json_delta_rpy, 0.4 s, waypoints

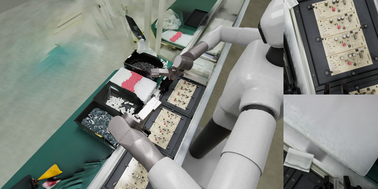R 395 -32 14, 32 21 -92, 57 -82 1, 23. L 323 292 115, -11 -44 -89, -97 24 0, 20. Camera 180 570 829, 30 -51 -81, -86 -51 0

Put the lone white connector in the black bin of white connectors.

{"right": {"position": {"x": 1.7, "y": 1.0, "z": 0.0}, "rotation": {"roll": 0.1, "pitch": -0.1, "yaw": -0.5}, "grip": 0.34}, "left": {"position": {"x": -0.7, "y": 0.4, "z": 0.6}}}
